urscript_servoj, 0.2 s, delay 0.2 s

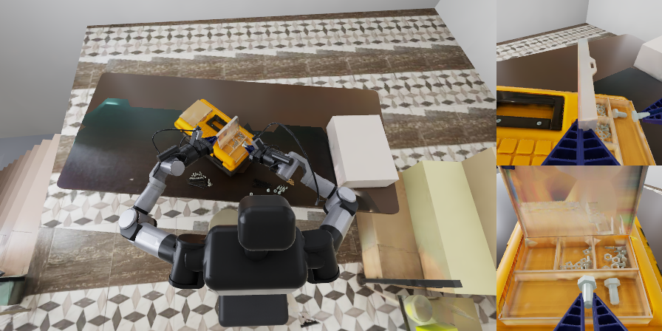R joints -54 -46 47 -98 -53 31 -79, 538 11 238, 60 69 -41, 75 -66 0, 9. L joints -36 64 -25 -97 103 25 119, 558 158 313, 69 -67 -25, -66 -74 14, 2. Camera -43 35 1336, 40 -2 -92, -3 -100 1
servoj([-0.9503, -0.8077, 0.8213, -1.7150, -0.9214, 0.5462, -1.3726]) # right
rq_move(232) # right
servoj([-0.6289, 1.1235, -0.4342, -1.6868, 1.8028, 0.4357, 2.0721]) # left
rq_move(250) # left

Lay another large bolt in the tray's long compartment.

servoj([-0.9383, -0.7149, 0.8419, -1.5816, -0.9143, 0.4537, -1.4593]) # right
rq_move(255) # right
rq_move(255) # left
